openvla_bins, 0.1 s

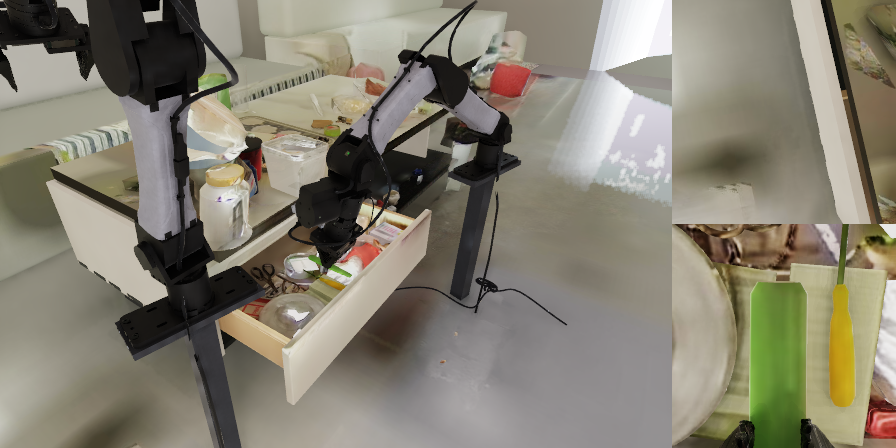R -16 79 894, -22 74 64, 58 -43 69, 16. L -440 -226 646, -32 56 77, 74 -35 57, 94. Camera 458, 0 -85 -53

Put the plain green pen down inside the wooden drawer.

125 136 134 128 127 129 2 128 128 128 128 128 128 255
